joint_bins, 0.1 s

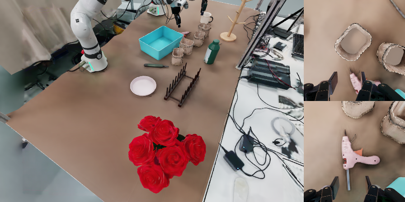R joints 48 48 20 -80 -32 137 44, 374 176 115, 23 18 -96, 62 -79 0, 51. L joints -36 11 12 -117 -3 127 -44, 531 297 203, 0 0 -100, 37 -93 0, 46. Camera 826 -1098 776, -30 50 -81, 87 49 -2

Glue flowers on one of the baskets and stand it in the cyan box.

129 130 128 131 128 128 128 151 128 128 128 128 128 128 128 133
